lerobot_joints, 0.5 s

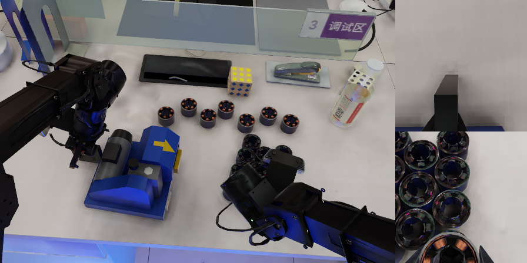R joints 39 86 48 -31 37 57, 296 -188 70, 57 -29 -77, -41 -91 3, 43. L joints -20 127 110 -74 -19 -99, 420 211 61, 6 31 -95, 98 -19 0, 14. Camera 3 -2 715, 58 -5 -82, -3 -100 4
{"right_j1.pos": 39.1, "right_j2.pos": 85.8, "right_j3.pos": 47.7, "right_j4.pos": -31.4, "right_j5.pos": 37.2, "right_j6.pos": 57.0, "right_grip.pos": 49, "left_j1.pos": -19.7, "left_j2.pos": 127.0, "left_j3.pos": 109.8, "left_j4.pos": -73.7, "left_j5.pos": -19.0, "left_j6.pos": -98.9, "left_grip.pos": 16}

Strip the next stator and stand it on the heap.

{"right_j1.pos": 39.5, "right_j2.pos": 86.5, "right_j3.pos": 46.9, "right_j4.pos": -29.5, "right_j5.pos": 37.4, "right_j6.pos": 57.7, "right_grip.pos": 64, "left_j1.pos": -20.3, "left_j2.pos": 127.2, "left_j3.pos": 109.5, "left_j4.pos": -73.4, "left_j5.pos": -16.1, "left_j6.pos": -98.5, "left_grip.pos": 0}
